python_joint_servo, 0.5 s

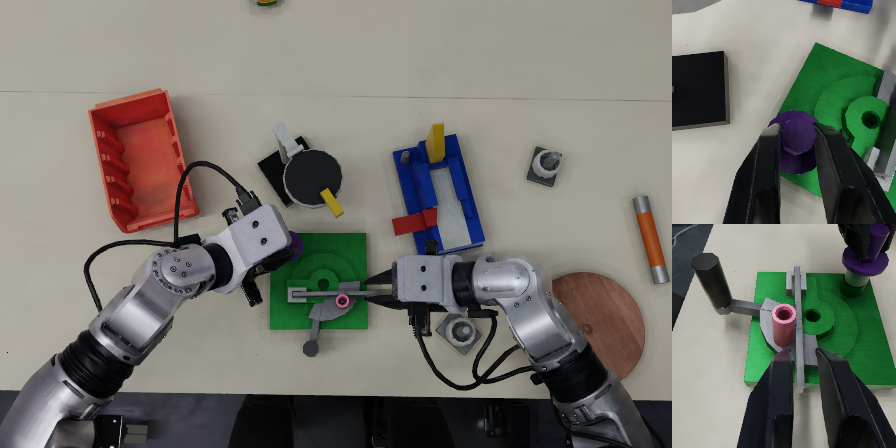R joints -29 -36 25 -12 12 27 64, 237 -9 69, -2 85 -52, 100 2 -1, 14. L joints -34 62 -30 -19 -45 45 -30, 291 96 71, 34 -64 -69, -88 -47 0, 17. Camera 146 33 851, 21 0 -98, 2 -100 0
right.servo_j([-0.498, -0.636, 0.442, -0.216, 0.213, 0.467, 1.122])
right.gripper.move(0.014)
left.servo_j([-0.590, 1.091, -0.517, -0.333, -0.792, 0.783, -0.528])
left.gripper.move(0.017)

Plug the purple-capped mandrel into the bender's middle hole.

left.servo_j([-0.644, 1.143, -0.438, -0.403, -0.901, 0.895, -0.528])
left.gripper.move(0.003)
